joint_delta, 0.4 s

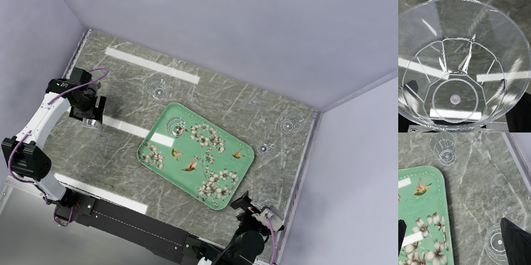R joints -12 49 61 -38 5 6, 269 -369 286, 86 -26 -44, -31 -95 -6, 86. L joints 5 116 95 -70 1 -7, 343 335 80, -3 0 -100, 22 -98 0, 74. Camera 281 -163 1121, 16 6 -99, 35 -94 0

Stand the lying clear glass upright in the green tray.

L499481517471495491459
